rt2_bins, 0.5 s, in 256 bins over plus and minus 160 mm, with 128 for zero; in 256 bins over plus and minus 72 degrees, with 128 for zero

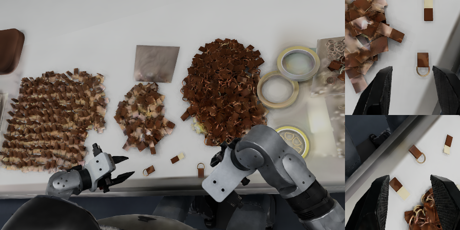R 158 -87 105, -23 54 -81, 62 72 31, 37. L 150 163 83, 37 -49 -79, -83 -56 -5, 37. Camera 133 -208 705, 23 38 -90, 11 -93 -36

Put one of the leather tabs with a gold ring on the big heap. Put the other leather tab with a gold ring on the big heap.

0 125 174 104 101 128 181 142 126 115 102 134 136 119 144
